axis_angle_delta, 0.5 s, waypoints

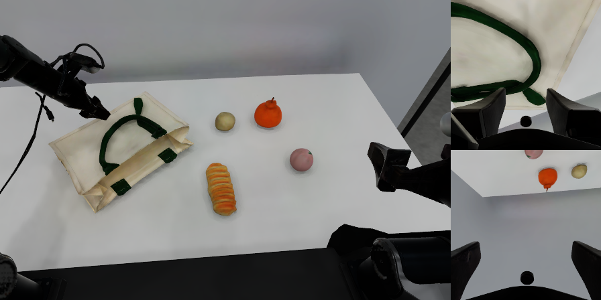R 108 -301 334, 90 -1 -44, 5 100 6, 99. L 432 263 159, 34 -34 -88, 70 72 -1, 51. Camera -119 -32 623, 65 -3 -76, -6 -100 0

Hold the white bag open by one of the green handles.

left position: 2.5 0.1 -4.0; rotation: -0.38 -0.92 -0.02 1.0; gripper: 5.0
